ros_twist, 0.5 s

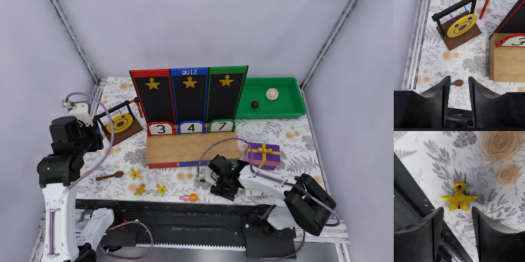R 131 -151 24, 4 14 -99, 96 -30 0, 44. L 226 338 304, 81 12 -58, 14 -99 -1, 28. Camera -148 -20 999, 51 1 -86, 4 -100 1

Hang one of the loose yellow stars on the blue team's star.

right_twist: {linear: {x: -0.001, y: 0.000, z: -0.001}, angular: {x: -0.01, y: 0.01, z: 0.00}}
right_gripper: {position: 0.045}
left_twist: {linear: {x: 0.000, y: 0.000, z: 0.000}, angular: {x: 0.00, y: 0.00, z: 0.00}}
left_gripper: {position: 0.028}
